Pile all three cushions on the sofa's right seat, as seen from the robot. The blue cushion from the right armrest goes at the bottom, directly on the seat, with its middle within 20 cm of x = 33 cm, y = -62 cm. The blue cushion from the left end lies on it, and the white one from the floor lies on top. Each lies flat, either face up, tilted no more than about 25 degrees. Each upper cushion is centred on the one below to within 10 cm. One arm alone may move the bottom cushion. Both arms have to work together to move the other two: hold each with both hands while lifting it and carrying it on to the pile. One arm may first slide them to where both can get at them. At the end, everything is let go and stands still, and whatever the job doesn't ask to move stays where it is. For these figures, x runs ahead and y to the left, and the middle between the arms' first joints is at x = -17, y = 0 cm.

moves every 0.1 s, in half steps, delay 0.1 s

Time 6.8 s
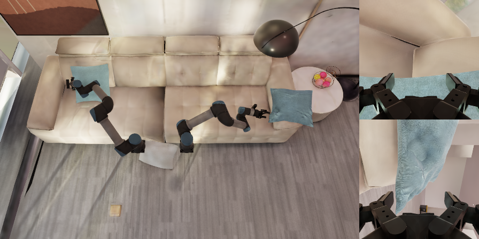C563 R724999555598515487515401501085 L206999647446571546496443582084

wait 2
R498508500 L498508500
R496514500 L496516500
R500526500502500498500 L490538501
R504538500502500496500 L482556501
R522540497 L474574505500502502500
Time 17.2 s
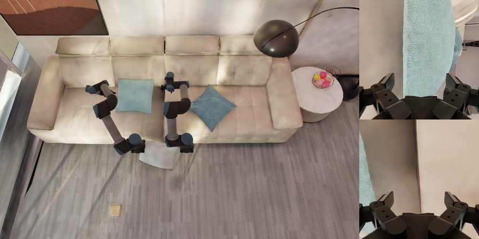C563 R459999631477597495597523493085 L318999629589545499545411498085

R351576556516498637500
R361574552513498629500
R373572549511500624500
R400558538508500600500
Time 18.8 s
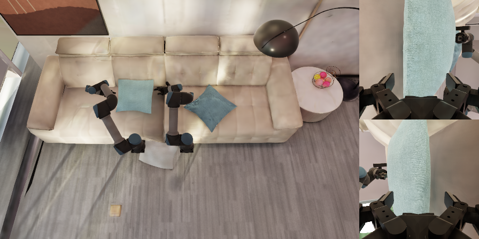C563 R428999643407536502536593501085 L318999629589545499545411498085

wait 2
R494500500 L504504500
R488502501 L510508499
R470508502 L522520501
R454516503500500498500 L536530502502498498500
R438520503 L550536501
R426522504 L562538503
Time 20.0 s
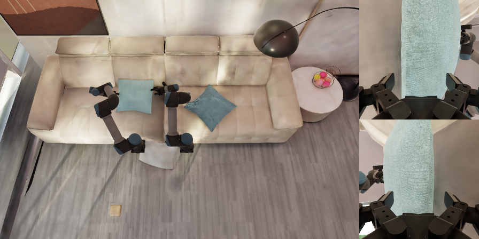C563 R416999644407537502537593501085 L329999629590544500544410498085

R438502497 L554506501500500500494
R448500497 L546504499500500500494
R462500496500500500480 L532502500500500500478
R474500495502500500480 L522502501500500500478
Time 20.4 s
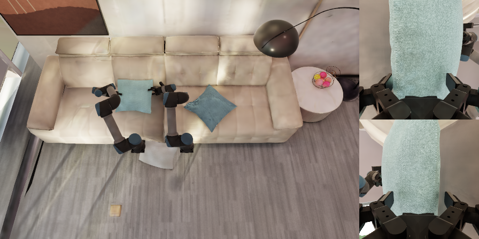C563 R411999644407537502537593501085 L334999629590544500544410497082

R482498495502500500468 L514500501500500498473
R488498495502498500468 L508500502500500498474
R492486492500498500476 L508488500498500498479
R495474488500496500481 L508476496498500498479
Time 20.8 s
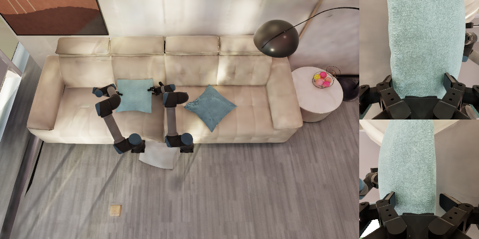C563 R410999645407538503538593501071 L335999629590544501544410497073

R503446484500496500483 L515450489498500500479
R509420479500496502483 L523424485
R515402475500496502483 L529408482
R517390473500496502485 L533400480
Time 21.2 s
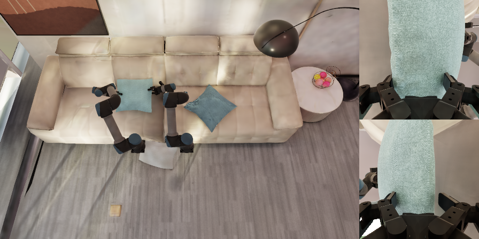C563 R411999644407538502538593501068 L336999628590544501544410498073

R513402475502498502486 L533412484
R509416477502498502487 L529428486
R503440482502498502488 L524452493
R497458486 L520472495
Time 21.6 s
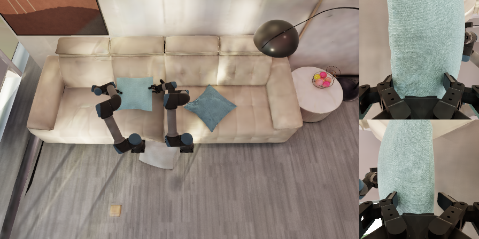C563 R414999642407538502538593501066 L338999625589545501545411498073

R493472488 L516486499
R491480490 L514494501
R491486490 L512498501
R489486491 L512500503
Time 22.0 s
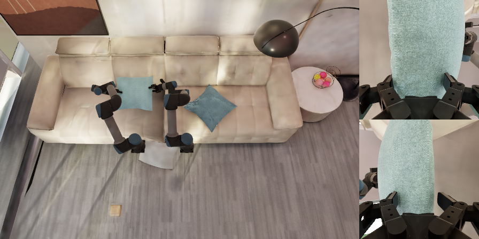C563 R414999641407538502538593501065 L339999625589545501545411498073

R490488493 L512500503
R490488493 L512500503
R497486486 L518496503
R505482482500500502490 L524492503500504500490
R530474468500506504490 L548482499500508500490
R552466455500510504490 L568470498500514502490
R588458435500518506490 L602458496498520502490
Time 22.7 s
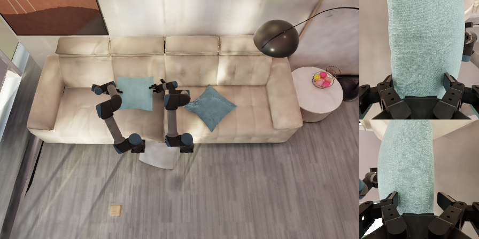C563 R417999640407537503537593500065 L341999625589545500545411497072

R618450419500522506490 L630446495498526504490
R645446406502526508490 L658440493498530506490
R663444399502528508490 L678436492498532506490
R674444396502530508490 L694438489500532506490
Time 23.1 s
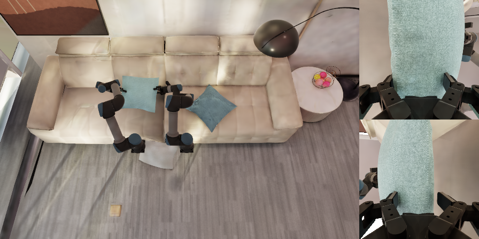C563 R433999631407536512535593496064 L356999624588547491546412493072

R680446396502530508490 L704440489500532506490
R687448399502528506490 L710444488500532504490
R689450403502528506490 L716448488500530504490
R691452407502526506490 L720452490498530504490
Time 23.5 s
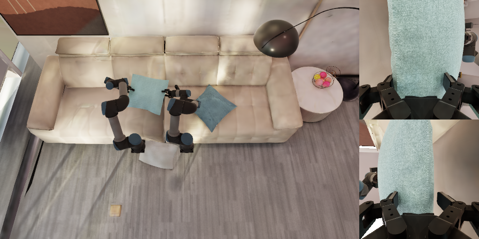C563 R457999620409534524533594492064 L379999623585549480547413486072

R693454409502526506490 L724454489498528502490
R694456415502524504490 L726458489498528502490
R696456417502524504490 L730460487498526502490
R696456423502522504490 L730460487498524502490
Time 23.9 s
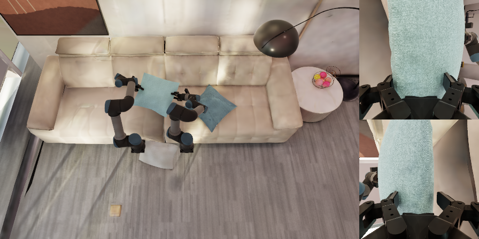C563 R482999610412532534530595489063 L405999622581550470546413481072

R696454427502520502490 L732462487500522500490
R697454433502520502490 L732464487498522500490
R699454437502518500490 L734464489498520500490
R699456443500516500490 L734468489498520498490
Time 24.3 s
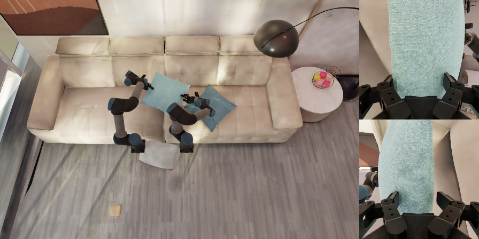C563 R507999602415531542528595487062 L431999621578550463545414477072

R701456447500514500490 L736470489498518498490
R702460453500514500490 L736474489498516498490
R704462455498512500490 L738478489496516498490
R706466460498512498490 L738484489496514498490
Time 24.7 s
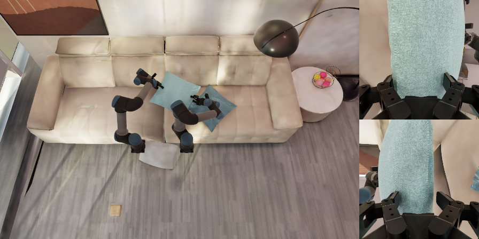C563 R529999597418532547528595485061 L455999621576550459543413475072

R706470462498510498490 L738488491496512496490
R709474468498508498490 L740496491496512496490
R711478472498508498490 L740500491496510496490
R711484474496506498490 L740508491494510496490
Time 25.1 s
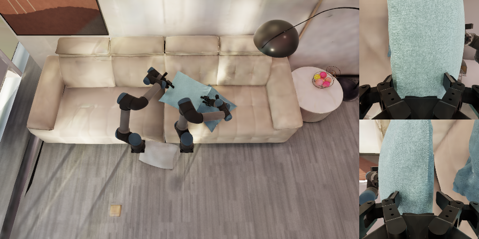C563 R558999592421533551529594483060 L485999621575548454540413473072

R711488478496506496490 L740512489494508496490
R713496480496504496490 L740520489494508496490
R713500482496504496490 L740526489494508494490
R713510484496504496490 L740536489494508494490
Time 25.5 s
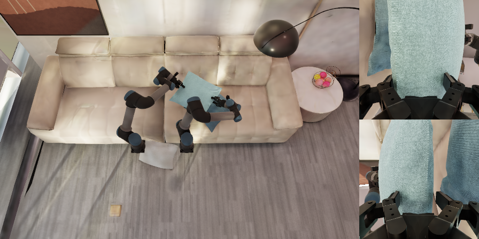C563 R585999589423536553530593481059 L513999621574546452538411474072

R713518484496504496490 L740542489494506494490
R698534487496504496490 L724558487496506496490
R682548488 L710570486496506496490
R644568490 L669586484496506496490
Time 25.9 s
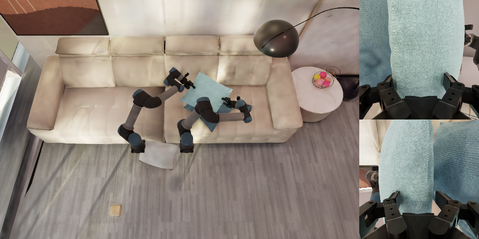C563 R608999588425538554531593479058 L536999621574544450536410475072

R610582492 L635598484496506498490
R570580496 L595594485
R540574500 L565586486
R524560499 L543568486
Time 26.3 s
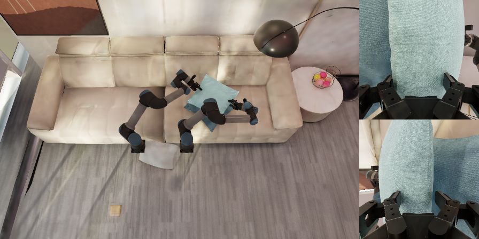C563 R623999586426539555532592478056 L552999621574543448535410475073

R514558503 L531556484
R512552499 L523542483
R508546502 L519530485
R502532502 L515520485
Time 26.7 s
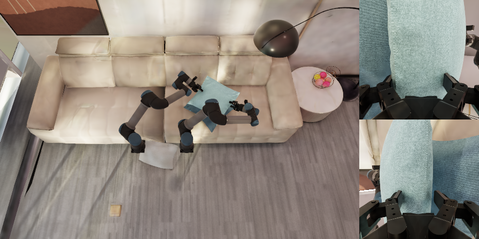C563 R627999585426539555532592478053 L555999621574542448534409475072

R498518502 L515514485500502500481
R494510502498500500514 L513512487500502500482
R494506502 L513512487500502500482
R492504504 L513512485
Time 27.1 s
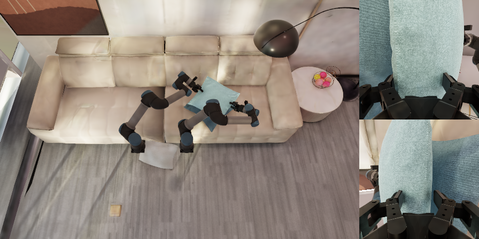C563 R627999585426539555532592478051 L555999621574543448534409475070

R492502504 L513512485
R490500505500498502496 L513512485
R492498504500498502488 L509514489498502502485
R492498504500498502488 L508514492498500502485
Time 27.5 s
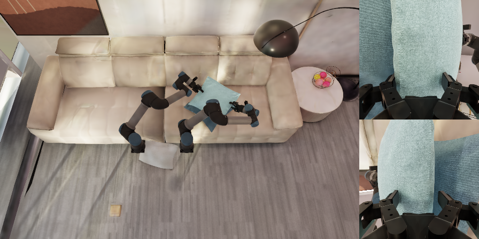C563 R627999585426539555532592477066 L556999620574542448534409474067

R492498504500498500488 L508514492498500502485
R494498504500498500492 L508514492
R496502500 L508514492
R496500500 L508514492
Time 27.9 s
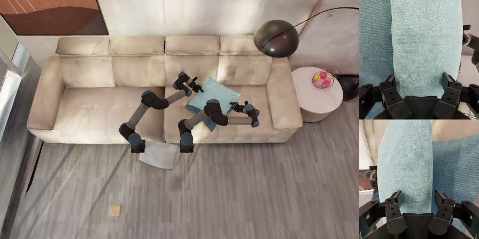C563 R628999584426540555532592477054 L556999620574542448534409475067

R496502500 L508514492
R494502500 L508514492
R494502502 L508514492
R494502502 L508514492
R494502502 L508514492
R496502502500500502515 L506514492
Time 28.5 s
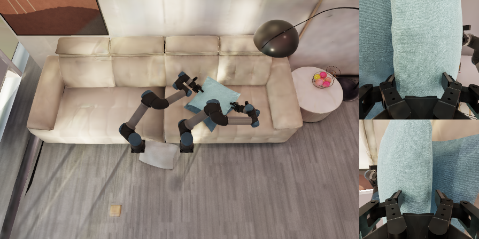C563 R629999584426540554533592477054 L556999620574542448534409475067

R498502500500500502515 L506514492
R504502496500500502531 L500516496498502502514
R510504491500500502531 L494516500498502502515
R519504485500500502525 L484518507498502502518
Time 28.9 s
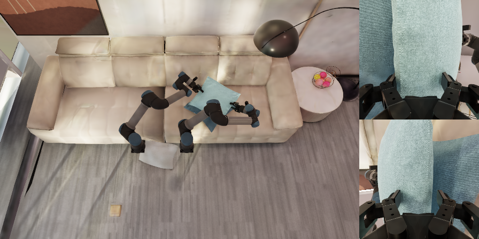C563 R629999583426539554532592477068 L556999620574542448534409475065

R529504478500500502517 L477518515498500502519
R544500467500498500510 L463514526498500502512
R556496459 L454508535
R567484450498502498500 L438500544
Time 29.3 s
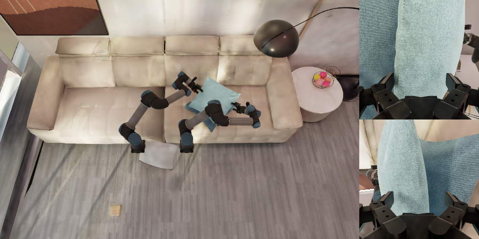C563 R633999580426539554532592477085 L553999622574542447534409475084

R575472444496504496500 L425490550
R559436449483514489500 L404478543500492506500
R543406453473522481500 L388468532501486512500
R504370468458536472500 L362460502499472526500
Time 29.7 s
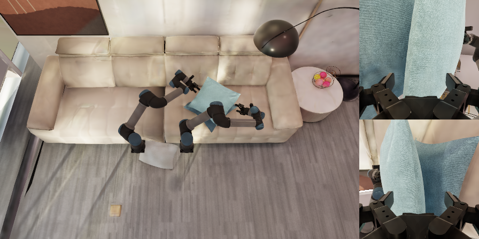C563 R641999574428543555533590473085 L543999627574543448536410476084

R473338477448546463500 L340454475498460538500
R421342482446550459500 L321448448497448550500
R381354485446550459500 L308444431497440556500
R333388483450548463500 L299442419497434562500
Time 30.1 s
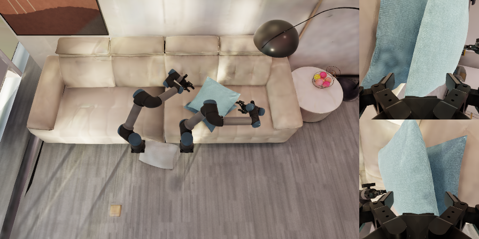C563 R638999571443561555538579452085 L527999624573553458551416482084

R299420481454542465500 L293442411498432564500
R272444479458540468500 L289442410498430564500
R258458477460536470500 L287442410498430564500
R252470478462536470500 L285446416497432562500
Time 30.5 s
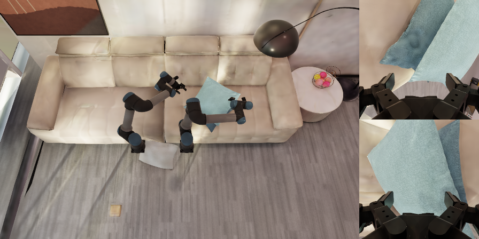C563 R617999569463579549538561430085 L503999614566571476574432501084

R248478478462534470500 L283448422497434560500
R249492482462534470500 L278454434497438558500
R249504484462534472500 L275460445497442554500
R249516488464534472500 L269464457497446552500
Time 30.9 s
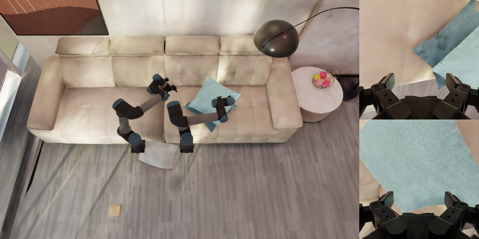C563 R587999567480590539533544416085 L477999605550586491585453523084

R249526490464534472500 L266466463497448550500
R251532490464532472500 L264468467497450548500
R251534490464532472500 L264468469499450548500
R255540486466532472500 L264472473499448546500
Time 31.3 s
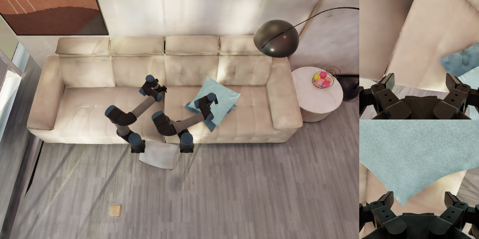C563 R557999566495597526524526407085 L449999600532595499586471543084

R256546480466532472500 L262474475498446544500
R266562467468530474500 L263484485496440538500
R271578453470528474500 L263492491498436532500
R280594438473526475500 L262504499497428524500
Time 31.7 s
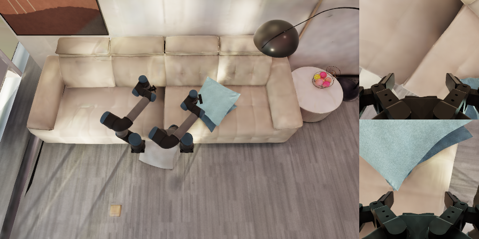C563 R527999564508599510513509401085 L421999598514599504578487561084

R286608428475524475500 L262514503499422518500
R289618420475524477500 L262522499499418514500
R293624415475524477500 L261528493501416510500
R299628409475522479500 L262530479500414508500
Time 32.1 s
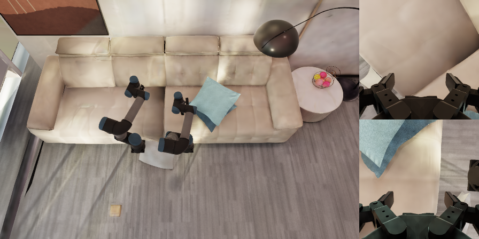C563 R498999556518598496501496400085 L389999598503600506553493585084

R304630403475522479500 L264532469500414508500
R325638388477520481500 L267532453500412508500
R347644372479516483500 L270532441500412508500
R377654351483514487500 L275532424500412508500
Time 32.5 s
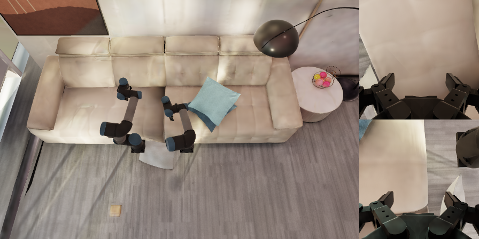C563 R478999546524596485493487401085 L365999595498600507524494597084

R401660335487510489500 L279530412500412508500
R418666324489508491500 L286530398498412508500
R430668318492508492500 L291530386498412508500
R438662323492506494500 L311530382498418508500
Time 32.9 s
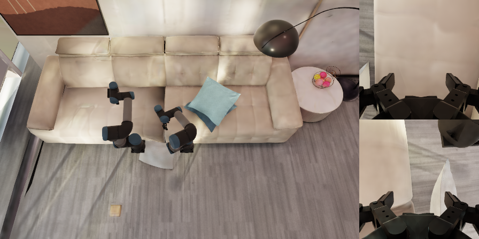C563 R464999528528594478487481403085 L338999585493600505488494599084

R444654329492506494500 L327528381498424508500
R458624360494504496500 L364524401498438506500
R468598388496504496500 L393520420498452504500
R482564423 L431516448498468502500
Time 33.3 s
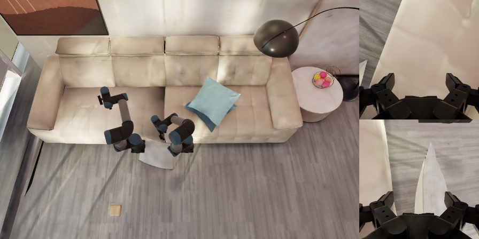C563 R457999509529592475484479404085 L317999572489599502458493590084

R489538453 L458512468498480502500
R494522472 L477510483498490500500
R497510484 L488508493
R499506490 L492508496
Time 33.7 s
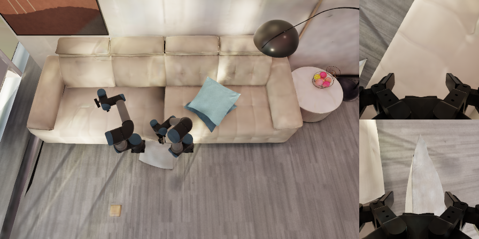C563 R455999502530592474482478404085 L311999567488599501449493586084

R500504494 L496506498
R502502496 L496506500
L498504500
hold
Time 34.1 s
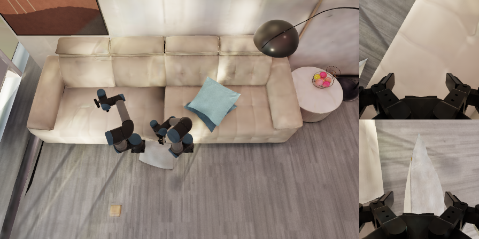C563 R455999502530592474482478404085 L310999566488599500448494585084

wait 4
R500508500 L493500490500496502500
R502518498 L485500481500492502500
R506542494 L461504456500478502500
R509564489 L440506433498468502500
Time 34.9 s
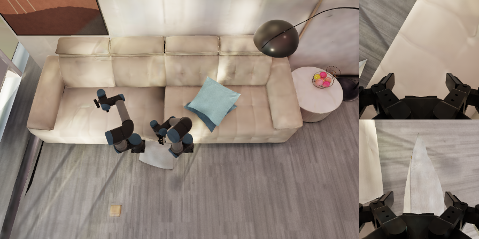C563 R455999501530592474483478404085 L309999565488599499447494584084

R515588483 L418510402498454504500
R521602479 L403514381498444504500
R527606474 L396518362498438504500
R528604472 L395520348496434504500
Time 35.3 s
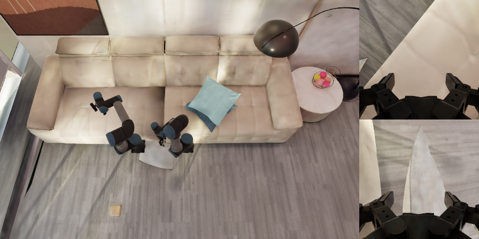C563 R457999499530592474483478404085 L299999553487599496431493572084

R529592474 L403522337496432504500
R527580476 L408524331496430504500
R521562481498502500464 L418526324496428504500
R517546485498502500464 L426526320496428504500
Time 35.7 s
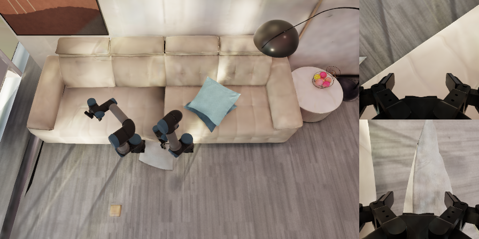C563 R460999496530592474483478404085 L287999534487599491414493550084

R512528491498502500460 L438526315496428502500
R506516496500502500460 L445526313494428502500
R506500502500500498460 L457526310494428502500
R504486508498500496460 L467524308494428502500
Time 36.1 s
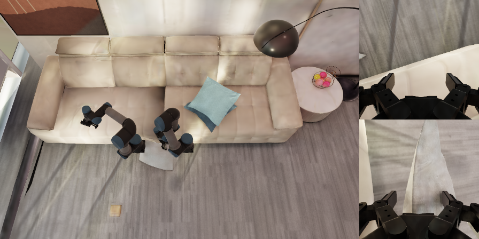C563 R461999496529592473482478404075 L280999515488598486404492526084

R509468516497498490460 L477524307494428502500
R511456525497496488460 L487524306494430502500
R513450523497486486490 L497526306494430502500
R513448521499476486460 L507526305494430502500
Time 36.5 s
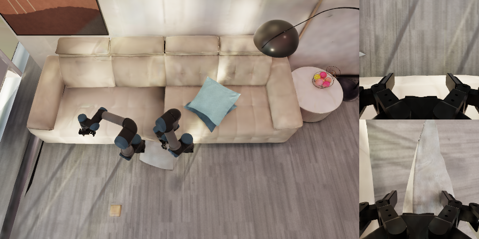C563 R462999497533590473483477404072 L276999489493598480401491494084

R510458503499460488460 L517526305494428502500
R509466485500446492460 L527526306494428500500
R508478467500432494460 L539526307494428500500
R508486456500424496460 L547526311494428500500
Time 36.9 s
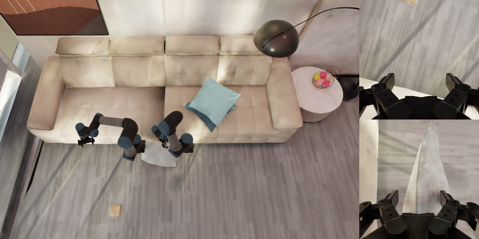C563 R463999497541589479499477403068 L278999465498597477407490465084

R509490447502418498460 L558526314494428500500
R509494441502416498460 L566526316494428500500
R513494437502414498490 L578526321494428500500
R514496435502414500490 L586526325496428498500
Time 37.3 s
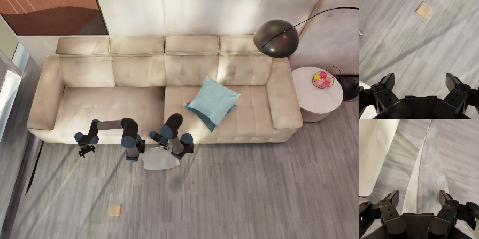C563 R465999490547588494531477408067 L285999443506597475421489439084

R518496433500414500490 L597526330496428498500
R520496431500414500490 L603526334496430498500
R522496429500414500490 L613526341494430498500
R522496427502414500490 L620526345494430498500
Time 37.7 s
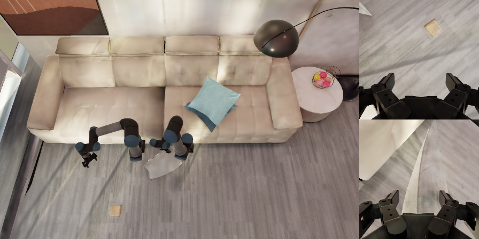C563 R467999483547588509558477422067 L295999425512596476440488421084

R524496423502414500490 L630526352494428496500
R525496418502414500490 L636526360496428496500
R529496414502414500490 L645526368496428496500
R531496412502416500490 L649526375496428496500
